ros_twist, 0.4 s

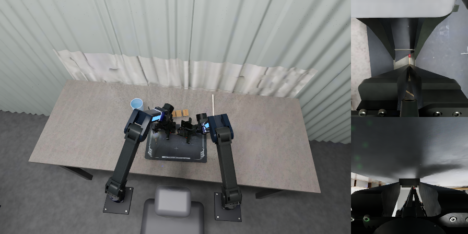R 415 -7 17, 5 84 -54, -100 7 0, 31. L 409 22 24, -3 -37 -93, -100 7 1, 1. Camera -100 -21 1161, 48 3 -88, 6 -100 0

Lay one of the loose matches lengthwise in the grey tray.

right_twist: {linear: {x: 0.000, y: 0.000, z: 0.000}, angular: {x: 0.00, y: 0.00, z: 0.00}}
right_gripper: {position: 0.021}
left_twist: {linear: {x: 0.002, y: 0.005, z: 0.039}, angular: {x: 0.00, y: 0.01, z: 0.08}}
left_gripper: {position: 0.011}
